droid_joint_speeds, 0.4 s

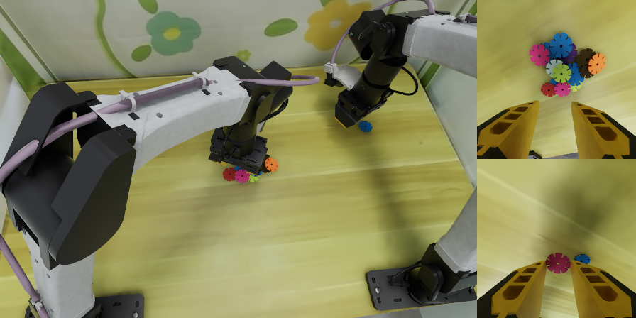R joints 9 115 85 -61 0 -23, 365 -254 47, -1 0 -100, 52 -85 -1, 31. L joints -48 117 91 -63 1 -24, 260 19 56, 0 -2 -100, -41 -91 2, 44. Camera -5 69 621, 44 -8 -90, -9 -99 5

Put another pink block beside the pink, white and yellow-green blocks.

[-0.01, 0.06, -0.06, 0.11, -0.01, -0.01, 0.72, -0.07, 0.14, -0.03, 0.10, -0.03, 0.09, 0.52]
